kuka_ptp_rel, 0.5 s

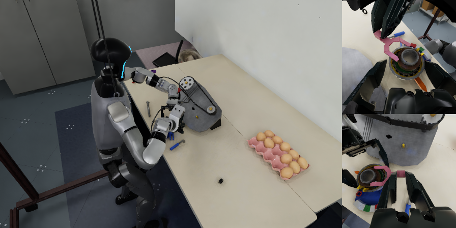R joints -25 -63 21 -41 83 43 -35, 278 -95 79, 71 39 -59, 50 -86 3, 16. L joints -76 35 -79 28 -44 -9 -62, 255 -27 43, -35 -75 -56, -91 42 1, 81. Camera -68 -805 863, 28 68 -67, 93 -38 0

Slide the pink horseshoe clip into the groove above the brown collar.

R: PTP_REL {A1 0.00, A2 0.03, A3 0.04, A4 -0.04, A5 -0.12, A6 0.00, A7 0.06}
R: GRIP(0.0)
L: PTP_REL {A1 -0.19, A2 -0.05, A3 0.15, A4 0.24, A5 -0.01, A6 -0.28, A7 -0.49}
L: GRIP(31.7)
